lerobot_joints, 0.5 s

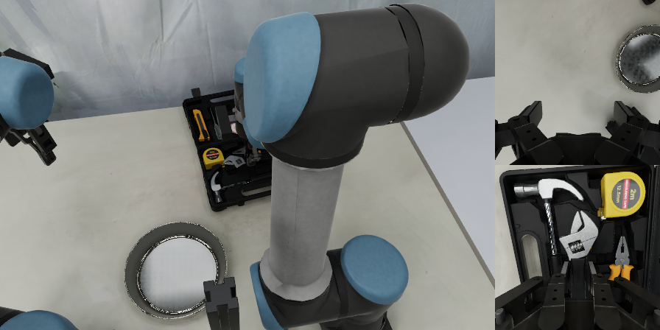R joints -183 -80 132 -142 -90 -92, 422 -165 78, 0 0 -100, 100 -2 0, 21. L joints -205 -116 116 -88 -90 18, 328 272 336, -3 1 -100, -68 -73 1, 85. Camera -200 -3 883, 59 -15 -80, -23 -97 1
{"right_j1.pos": -183.0, "right_j2.pos": -80.4, "right_j3.pos": 132.1, "right_j4.pos": -142.0, "right_j5.pos": -90.1, "right_j6.pos": -91.6, "right_grip.pos": 25, "left_j1.pos": -204.6, "left_j2.pos": -116.0, "left_j3.pos": 116.0, "left_j4.pos": -88.4, "left_j5.pos": -90.1, "left_j6.pos": 17.8, "left_grip.pos": 100}

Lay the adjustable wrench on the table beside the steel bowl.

{"right_j1.pos": -175.4, "right_j2.pos": -98.0, "right_j3.pos": 149.4, "right_j4.pos": -141.4, "right_j5.pos": -90.1, "right_j6.pos": -28.8, "right_grip.pos": 0, "left_j1.pos": -204.6, "left_j2.pos": -116.0, "left_j3.pos": 116.0, "left_j4.pos": -88.4, "left_j5.pos": -90.1, "left_j6.pos": 17.8, "left_grip.pos": 100}
